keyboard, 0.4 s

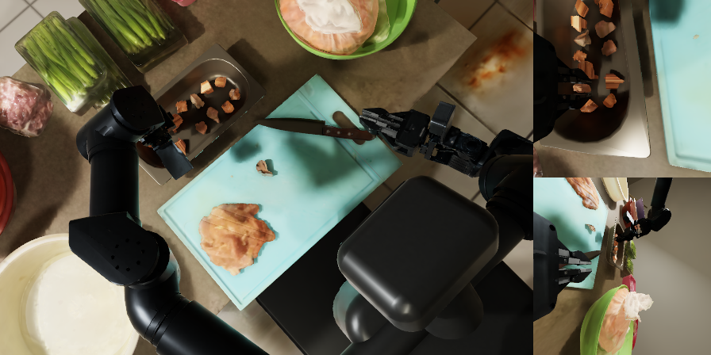R 217 880 268, -85 28 44, 47 6 88, 9. L -256 983 272, -11 98 19, -83 2 -56, 21. Camera 1012, 0 99 16, 100 0 0

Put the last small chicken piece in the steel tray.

L> d18 r15 k3 e11 j1 x5
